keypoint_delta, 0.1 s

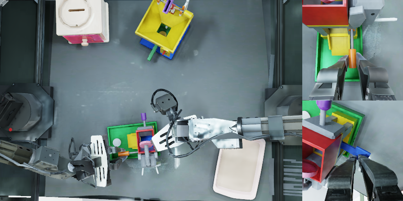R 25 779 -82, -30 94 -15, 85 34 40, 0. L -119 802 -141, 49 87 5, 10 0 -99, 12. Camera 876, -3 100 5, 100 3 0

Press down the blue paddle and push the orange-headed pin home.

R505506501498500500498500500 L500500500499500512502500488
